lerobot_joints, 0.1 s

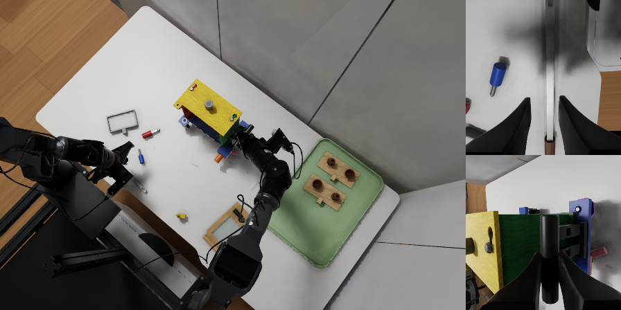R joints 10 115 -82 55 49 -18, 435 -83 176, 24 70 -68, 1 -70 -71, 16. L joints -47 87 -25 5 32 43, 132 179 61, 4 1 -100, -100 7 -4, 29. Camera 204 -239 1191, 16 14 -98, 64 -77 0
{"right_j1.pos": 9.6, "right_j2.pos": 114.7, "right_j3.pos": -81.9, "right_j4.pos": 55.3, "right_j5.pos": 49.2, "right_j6.pos": -18.3, "right_grip.pos": 16, "left_j1.pos": -47.0, "left_j2.pos": 86.9, "left_j3.pos": -25.0, "left_j4.pos": 5.1, "left_j5.pos": 32.0, "left_j6.pos": 42.9, "left_grip.pos": 29}

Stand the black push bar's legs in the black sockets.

{"right_j1.pos": 9.4, "right_j2.pos": 115.1, "right_j3.pos": -80.0, "right_j4.pos": 56.5, "right_j5.pos": 47.7, "right_j6.pos": -20.2, "right_grip.pos": 0, "left_j1.pos": -47.0, "left_j2.pos": 87.4, "left_j3.pos": -24.5, "left_j4.pos": 5.2, "left_j5.pos": 33.0, "left_j6.pos": 43.4, "left_grip.pos": 28}
